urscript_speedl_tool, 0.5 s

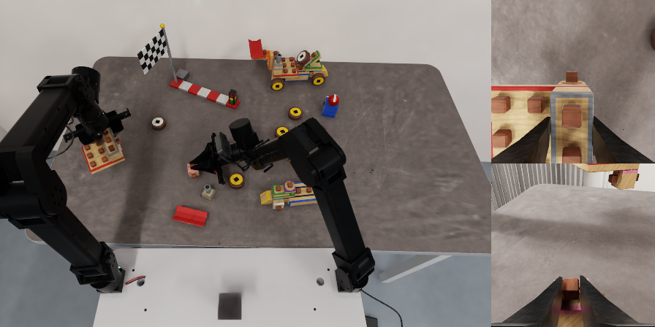R -148 781 465, -95 27 -18, -19 0 98, 13. L -386 689 503, -12 97 23, 87 0 50, 31. Camera 836, 1 86 52, 100 -1 0

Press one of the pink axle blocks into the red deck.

speedl(in_tool([-0.014, 0.000, 0.003, 0.00, 0.00, 0.00]), a=5) # right
rq_move(255) # right
speedl(in_tool([0.000, 0.000, 0.000, 0.00, 0.00, 0.00]), a=5) # left
rq_move(255) # left
